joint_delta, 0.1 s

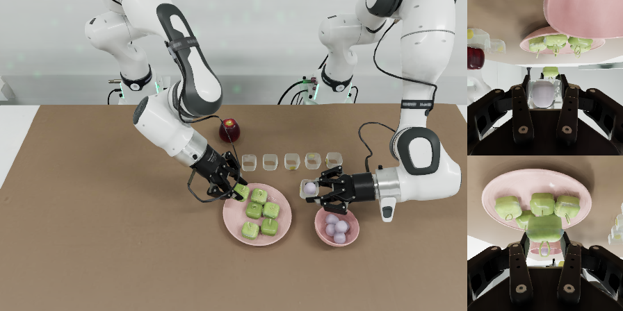R joints 33 18 -5 -114 74 147 77, 593 -14 108, 23 68 -69, -95 31 0, 45. L joints 3 29 -9 -102 -64 102 -51, 605 174 113, -13 -91 -39, 99 -14 1, 44. Camera 1042 -65 880, -59 3 -81, 3 100 2

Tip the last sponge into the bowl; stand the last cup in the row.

R487545503529520493471474 L514550512583524462475476
